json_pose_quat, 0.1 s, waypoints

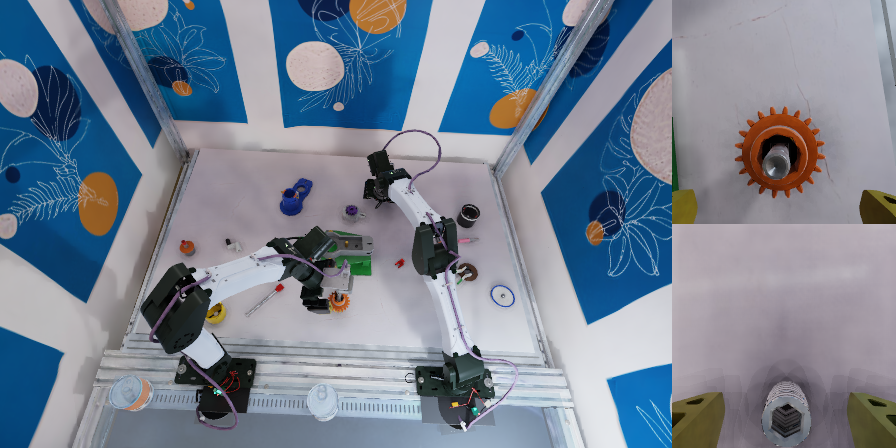R 589 -131 37, 50 -4 -86, -10 -100 -1, 58. L 195 23 101, -5 -49 -87, -99 11 -1, 77. Camera -165 18 991, 55 0 -84, 4 -100 3
{"right": {"position": [0.589, -0.131, 0.037], "rotation": [0.007, 0.964, -0.048, 0.260], "gripper": 0.058}, "left": {"position": [0.195, 0.023, 0.101], "rotation": [0.187, 0.644, -0.722, 0.173], "gripper": 0.077}}

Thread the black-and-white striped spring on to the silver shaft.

{"right": {"position": [0.588, -0.131, 0.036], "rotation": [0.010, 0.965, -0.050, 0.259], "gripper": 0.017}, "left": {"position": [0.194, 0.023, 0.101], "rotation": [0.187, 0.643, -0.724, 0.167], "gripper": 0.078}}
